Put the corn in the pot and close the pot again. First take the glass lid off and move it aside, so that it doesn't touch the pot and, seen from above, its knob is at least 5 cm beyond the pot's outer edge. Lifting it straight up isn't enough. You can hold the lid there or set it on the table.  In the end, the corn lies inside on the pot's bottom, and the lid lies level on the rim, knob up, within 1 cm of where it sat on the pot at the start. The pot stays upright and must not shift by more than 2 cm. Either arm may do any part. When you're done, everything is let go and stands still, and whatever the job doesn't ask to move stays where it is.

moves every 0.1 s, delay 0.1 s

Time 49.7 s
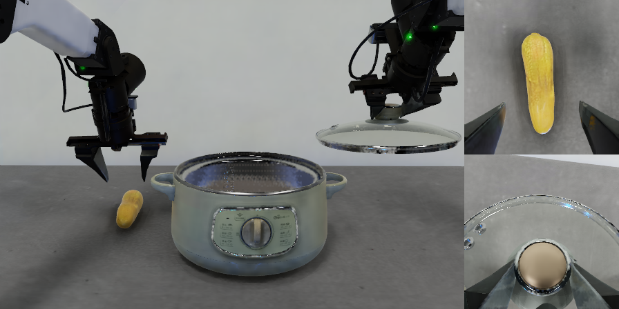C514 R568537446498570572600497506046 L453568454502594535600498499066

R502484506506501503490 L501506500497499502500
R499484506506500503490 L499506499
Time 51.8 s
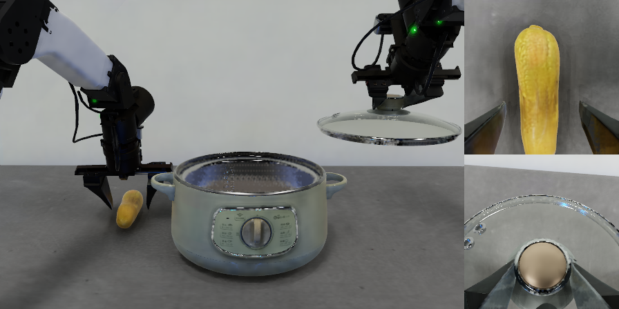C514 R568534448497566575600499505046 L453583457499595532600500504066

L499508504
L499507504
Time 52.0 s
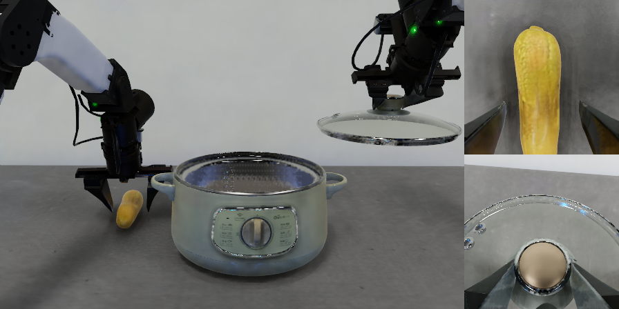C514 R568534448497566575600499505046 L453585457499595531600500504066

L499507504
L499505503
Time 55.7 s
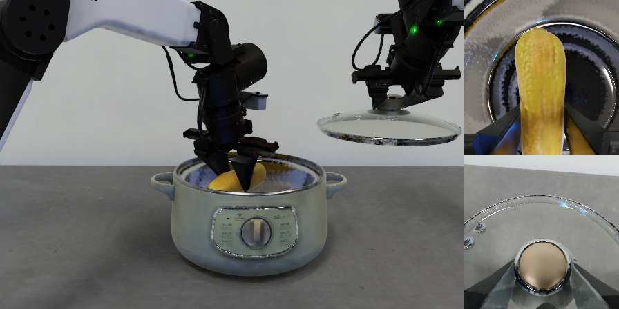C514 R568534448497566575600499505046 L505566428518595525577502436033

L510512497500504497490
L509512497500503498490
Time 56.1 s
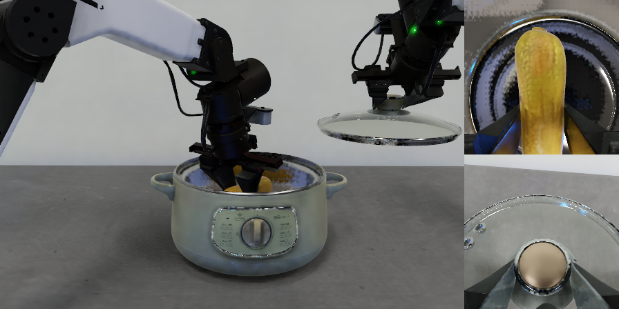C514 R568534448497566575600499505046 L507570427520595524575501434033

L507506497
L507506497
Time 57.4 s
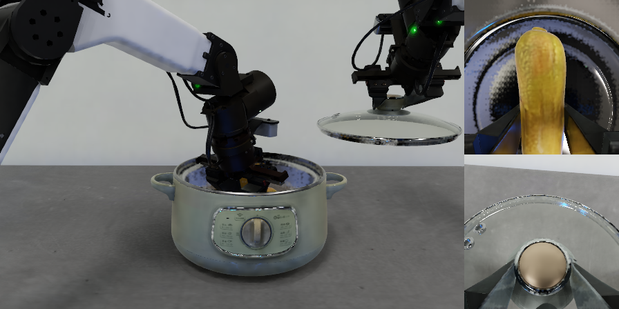C514 R568534448497566575600499505046 L509574426522595523573500432033

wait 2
L500499500500501499519
L500499500500501499519
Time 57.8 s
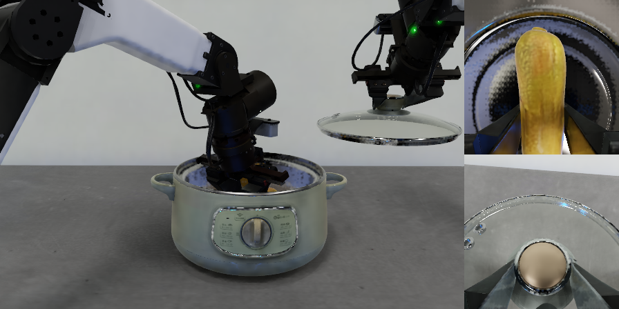C514 R568534448497566575600499505046 L509574426522595523573500431035

L500499500500500500517
L499498501
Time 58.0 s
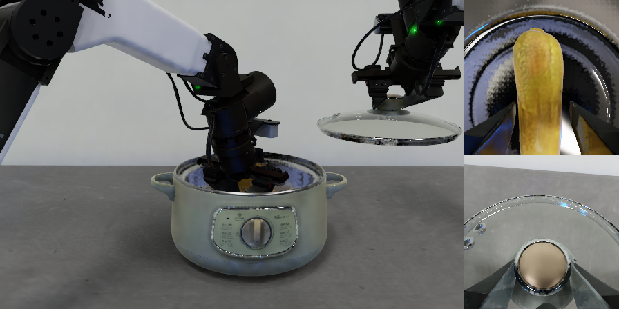C514 R568534448497566575600499505046 L509574426523595523572499431051

L499498501
hold
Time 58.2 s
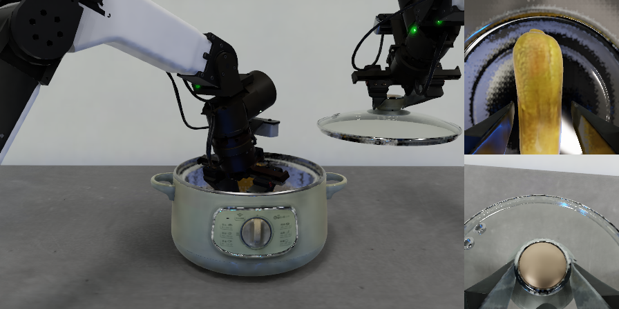C514 R568534448497566575600499505046 L510574426523595523572499431052

hold
R487500499500496500490 L495486496501500498500
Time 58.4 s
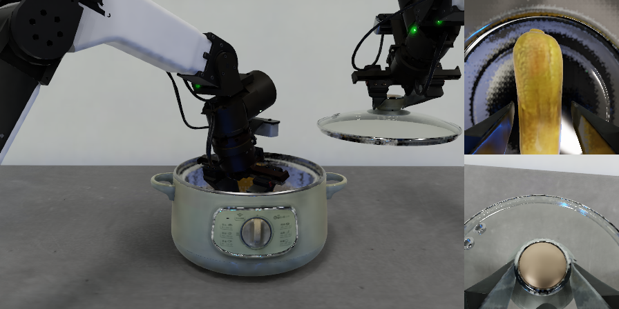C514 R568534448497566575600499505046 L509574426523595523572499431052

R475500498500493500490 L492472492503500497500
R477501498500494500490 L494476494503500498500
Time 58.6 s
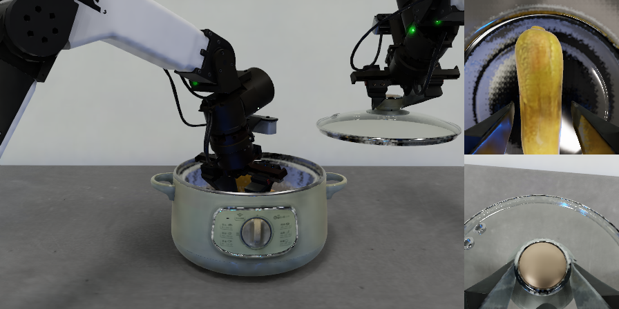C514 R565534448496566575600499507046 L508569425524594525573499431052

R478501497499494500490 L492480491503500497500
R480501497499495500490 L486480485503500497500
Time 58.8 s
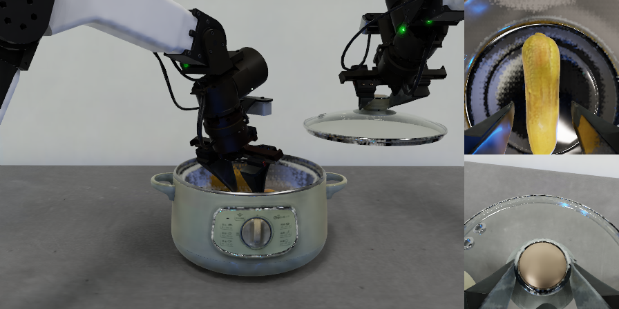C514 R561533447492566574599499511046 L506565423526593526573499431052

R476502496499493500490 L485470483505500494500
R482502497499495500490 L492476490505500495500
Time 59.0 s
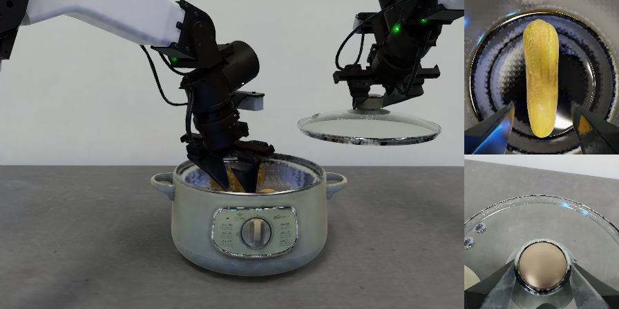C514 R557533446490566574599499514046 L503559420529591529573499431052

R482503496499495500490 L491481489505500495500
R479503495499494500490 L487480485505500495500
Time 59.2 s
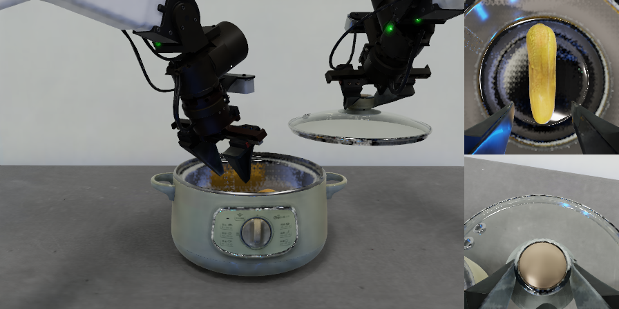C514 R554533446488566574599499517046 L501556418531590532573499431052

R475503494499493500490 L485471483507500493500
R481504495499495500490 L491478489505500495500
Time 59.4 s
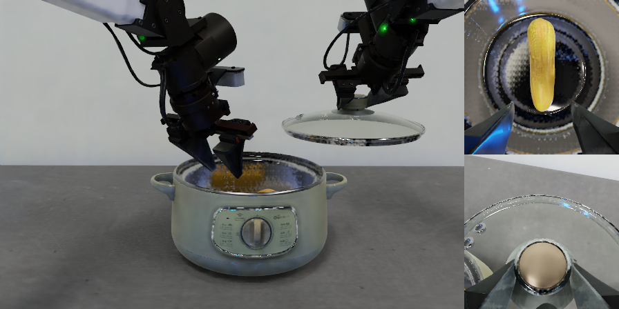C514 R550533445485566573598499521046 L498550415535587536573499431052

R482504494498495500490 L490481488505500495500
R480504493498494500490 L486479484505500494500
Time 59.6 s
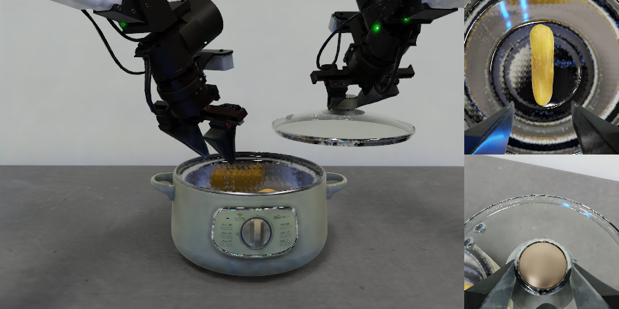C514 R547533444483566573597499524046 L496547413536585538573499431052

R476504492498493500490 L484471482507500493500
R482503494499495500490 L491479489506500494500
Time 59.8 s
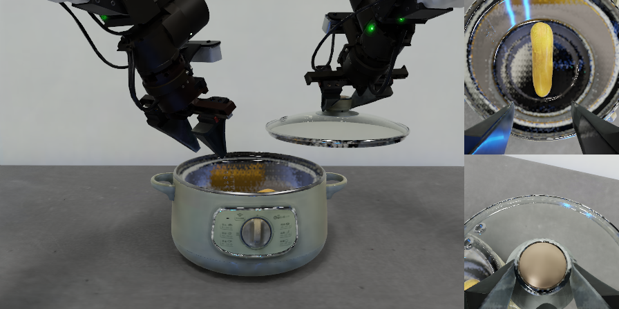C514 R542534443480567571596499528046 L492540408541581543573499431052

R482503494499495500490 L490481488505500495500
R480503492499494500490 L487478484506500495500
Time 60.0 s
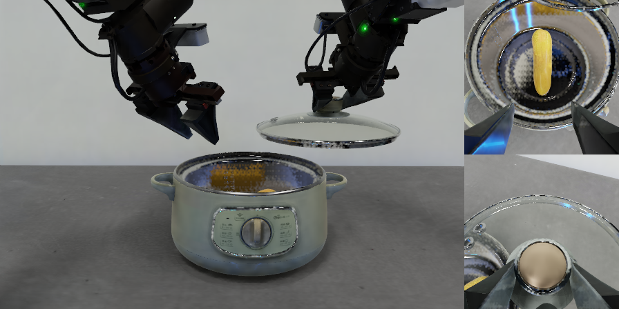C514 R540534442478567571595500530046 L490538407542579544573499431052

R476503490499493500490 L483471481508500493500
R482504493499495500490 L489481486505500495500
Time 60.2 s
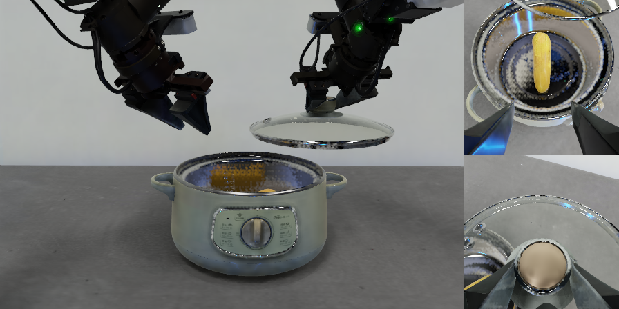C514 R536533440476567570594499533046 L487532403546574548573499431052

R482504492498495500490 L488483487505500496500
R481504491498494499490 L486480484506500495500
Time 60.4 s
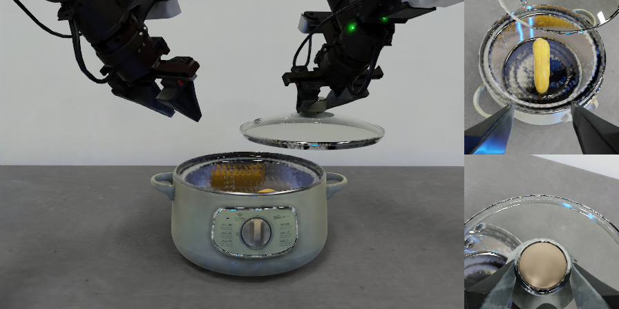C514 R533534439474567569593500536046 L485530401548572550573499431052

R477504488498493499490 L482472481507500494500
R483503491499495500490 L488480486505500495500
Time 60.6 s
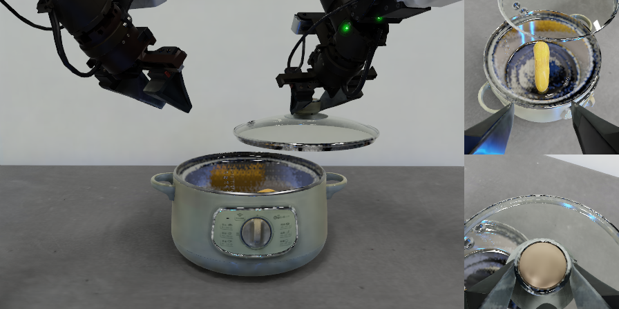C514 R529534437471568567592499540046 L482523397552567554573499431052

R479503489499494500490 L495493493
R472503485499492500490 L500502498
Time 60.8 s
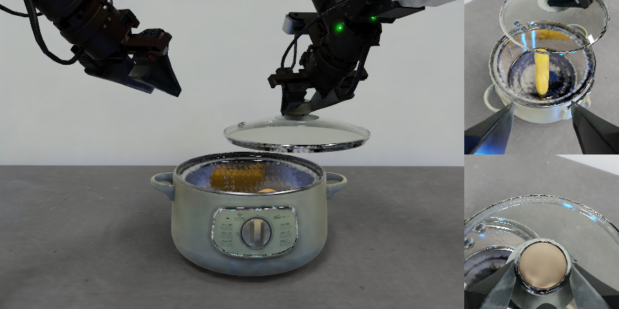C514 R526534436470568567591499542046 L480521396553565555572499431052

R465505480499490500490 L500502500
R464506478498489500490
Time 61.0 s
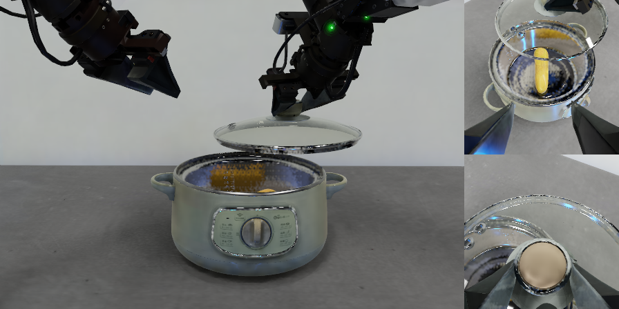C514 R519534433465568565588499548046 L480522396553565554572499431052

R470512481498491500490
R476516484499492500490
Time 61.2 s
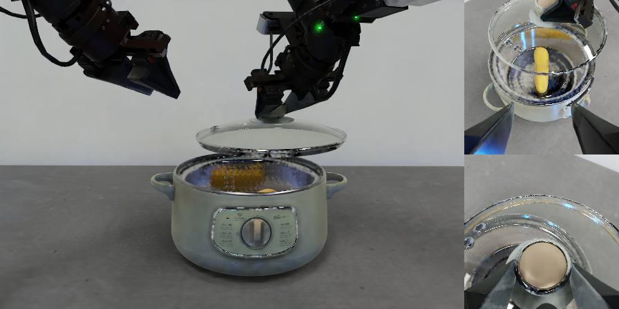C514 R513535429461568562585500553046 L480522396553565554572499431052

R483516488499494500490
R490516493499497500490
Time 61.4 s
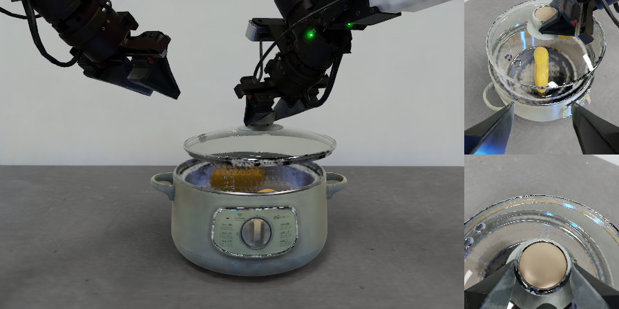C514 R510538426459569560583500556046 L480522396553565554572499431052

R494515498
R497516499
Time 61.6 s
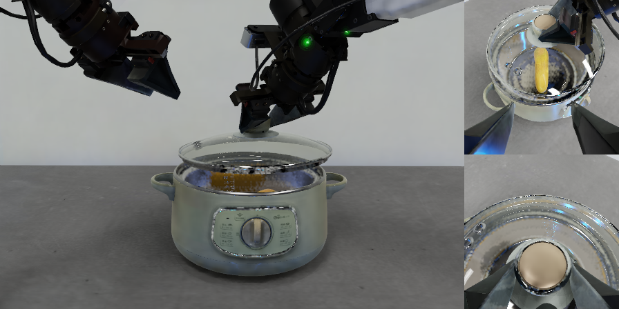C514 R510540426459569560582500557046 L480522396553565554572499431052

R498514499
R498511499
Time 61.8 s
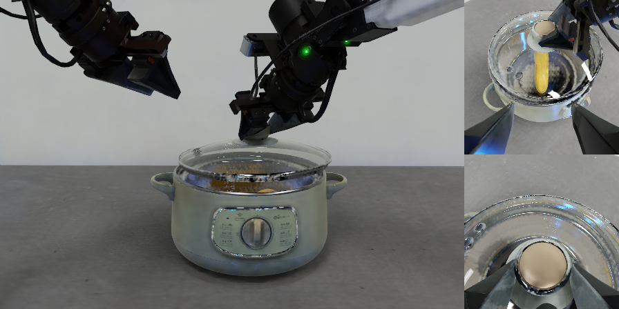C514 R510543426459569559582500557046 L480522396553565555572499431052

R498510500
R498511499
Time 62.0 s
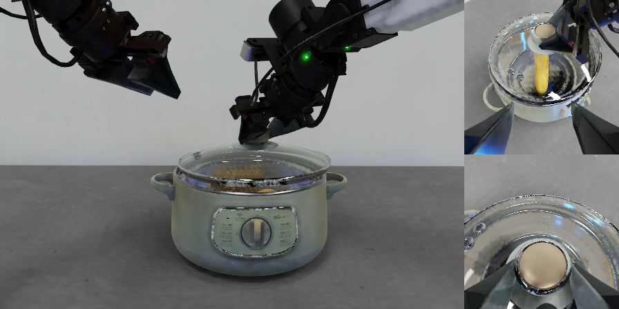C514 R509544426459569560582500557046 L480522396553565555572499431052

R498511499
R498510499
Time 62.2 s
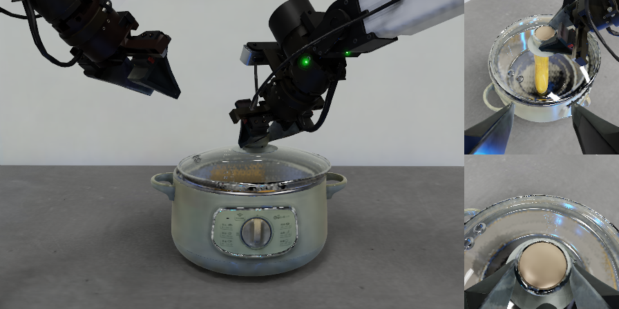C514 R510545426459569559582500557046 L480522396553565555572499431052

R498506499
R499505499
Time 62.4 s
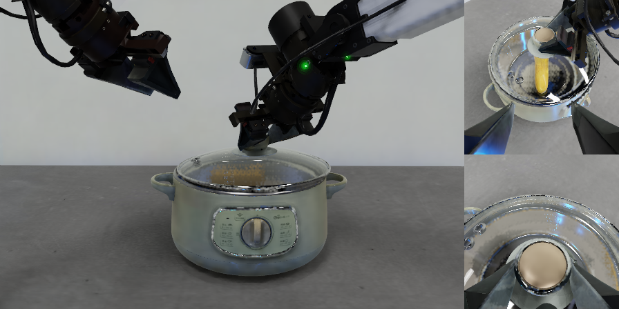C514 R509546426458569560582500557046 L480522396553565555572499431052

R499505498
R499505498
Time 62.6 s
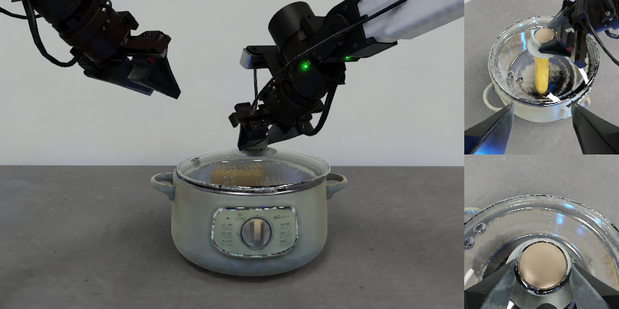C514 R509546426458569560582500557046 L480522396553565555572499431052

R499505499
R500505499
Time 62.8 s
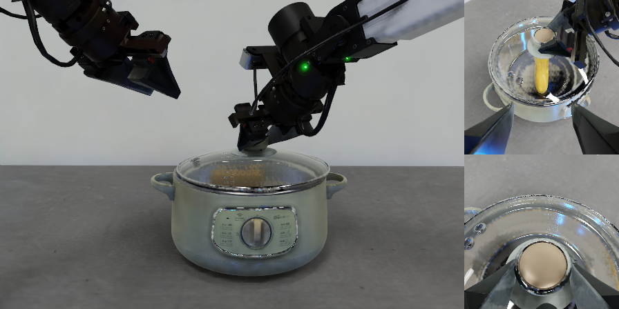C514 R509546426458568560582500557046 L480522396553565555572499431052

R500504499
R500504498
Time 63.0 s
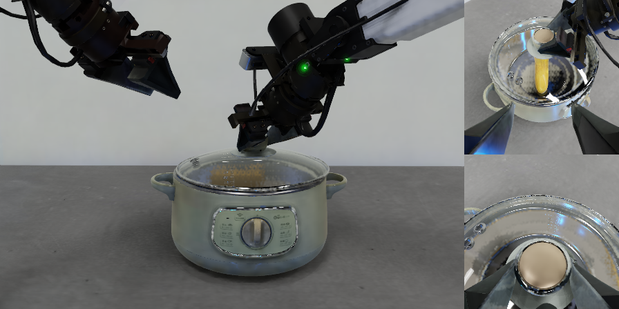C514 R509546426458568560582500557046 L480522396553565555572499431052

R501503498
R501503499
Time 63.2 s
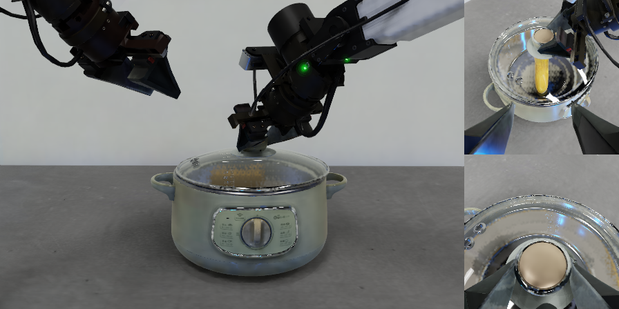C514 R509546426458568560582500557046 L480522396553565555572499431052

R501503499
R501503499
R501503499
R501503499
R500503499
R500502499
R500502499
R501502499
R500502499
R500502498
R500502499
R501502499
R500502499
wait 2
R501501499500500500518
R501501499500500500518
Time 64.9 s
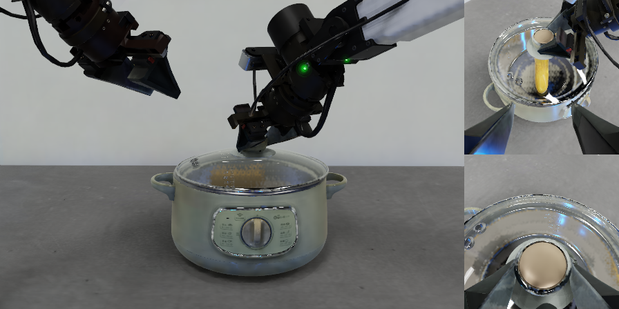C514 R509546426458568560582500557047 L480522396553565555572499431052

R501501500500500499516
hold
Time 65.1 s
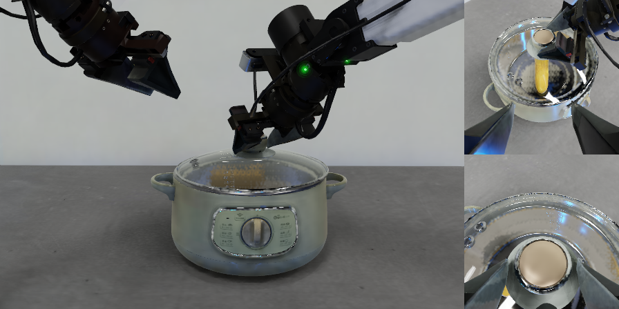C514 R509547425458569559582501557062 L480522396553565555572499431052

hold
hold
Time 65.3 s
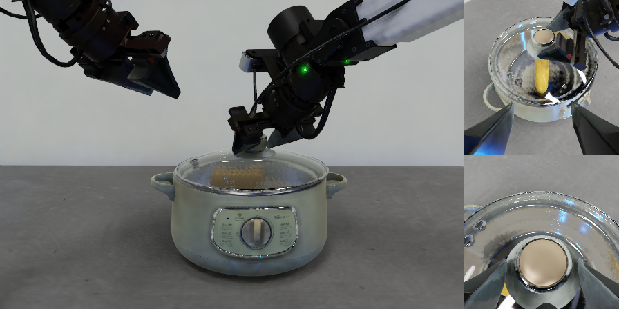C514 R509547425458569559582501557063 L480522396553565555572499431052

hold
R505487493
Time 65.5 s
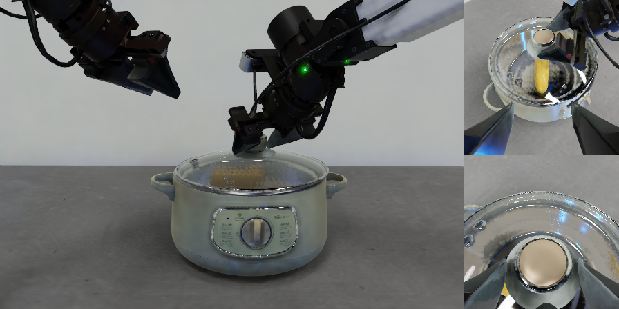C514 R509547425458569559582500558063 L480522396553565555572499431052

R510475486
R516462476
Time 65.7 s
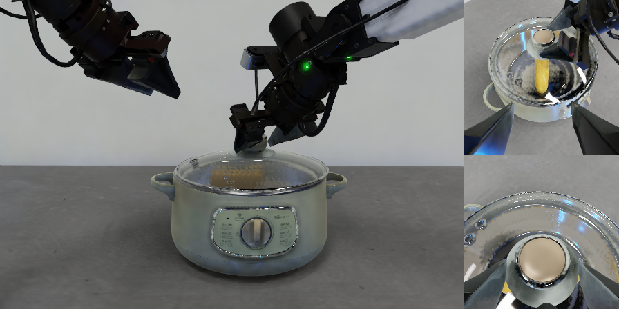C514 R511540422458568560582500558063 L480522396553565555572499431052

R521459470
R515475479
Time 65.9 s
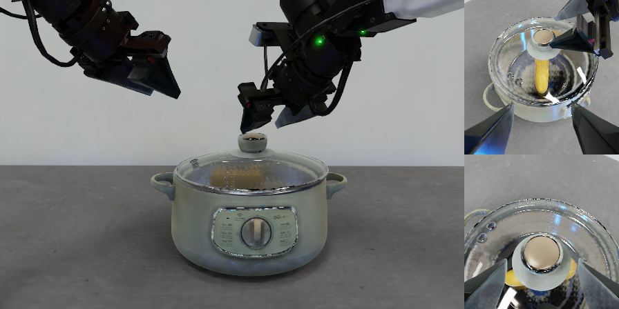C514 R514533418457567560582500558063 L480522396553565555572499431052

R507494491
R501505498
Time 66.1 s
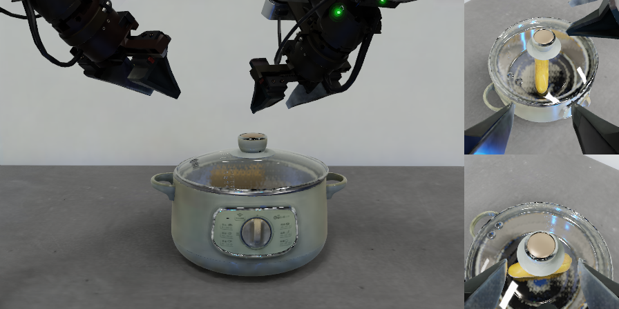C514 R515530416457567560582500558063 L480522396553565555572499431052

R501504498
hold
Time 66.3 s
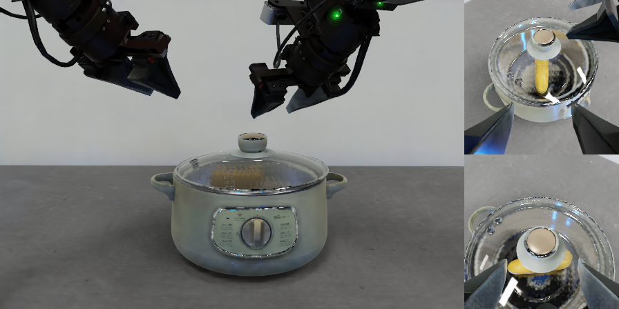C514 R515531416458568560582500558063 L480522396553565555572499431052

hold
hold
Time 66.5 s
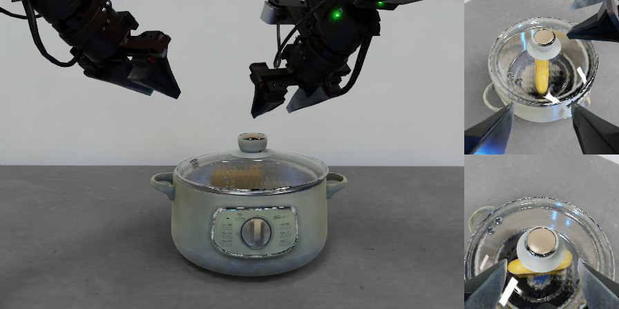C514 R516531416458568560582500558063 L480522396553565555572499431052

hold
hold
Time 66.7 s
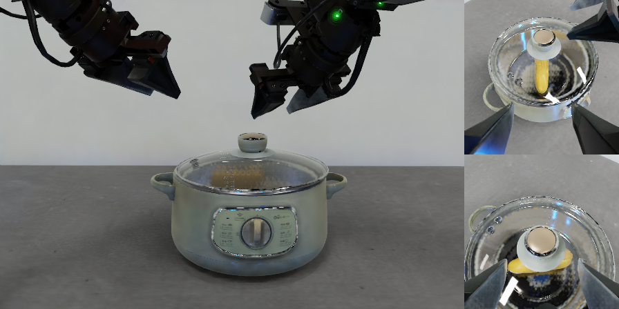C514 R516531416458569559582500558063 L480522396553565555572499431052

hold
hold
